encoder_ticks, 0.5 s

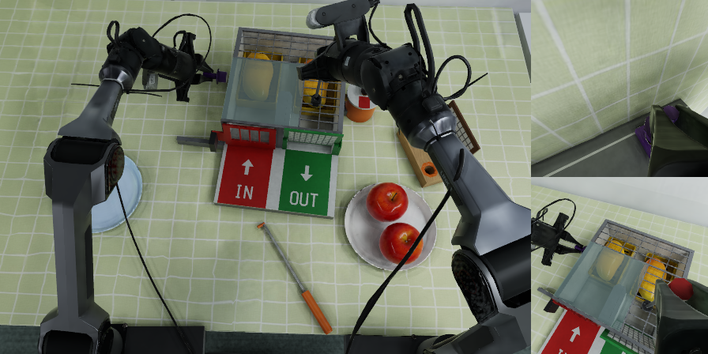R joints 24 100 -94 0 39 5, 466 -85 256, 66 27 -70, 36 -93 -2, 18. L joints -6 142 -123 -35 55 -67, 575 157 40, 34 -49 -81, 90 -8 43, 14. Camera -6 0 850, 38 2 -92, 4 -100 0
2319,3185,980,2049,2497,2101,18,1980,3662,644,1644,2670,1286,14

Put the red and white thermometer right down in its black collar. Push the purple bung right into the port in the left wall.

2318,3183,978,2052,2494,2097,2,1977,3662,643,1641,2669,1289,0
